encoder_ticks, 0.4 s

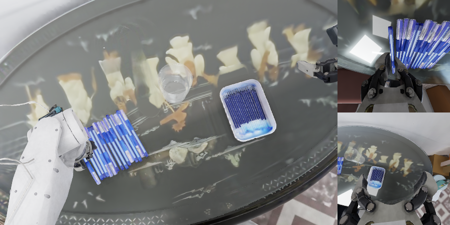R joints -93 -78 117 -118 -59 -32 71, 458 -343 273, 79 22 -57, 28 -96 2, 126. L joints 72 -71 -58 -71 52 37 -77, 389 234 26, -1 0 -100, 32 -95 0, 8. Camera 171 56 1029, 28 -6 -96, -22 -98 0
987,1165,3378,700,1374,1687,2861,126,2862,1235,1393,1235,2634,2475,1171,8

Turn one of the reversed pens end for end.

987,1165,3378,700,1374,1687,2861,126,2854,1251,1410,1218,2624,2482,1168,0
